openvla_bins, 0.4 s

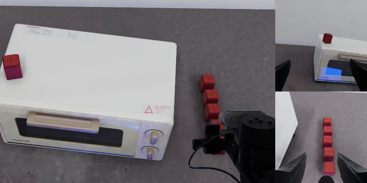R 183 72 893, -11 -35 93, 99 -1 12, 48. L -339 153 645, 18 -79 59, 98 7 -19, 93. Camera 921, 9 -55 -83

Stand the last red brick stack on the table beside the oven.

87 101 88 138 121 123 131 128 128 128 128 128 128 253
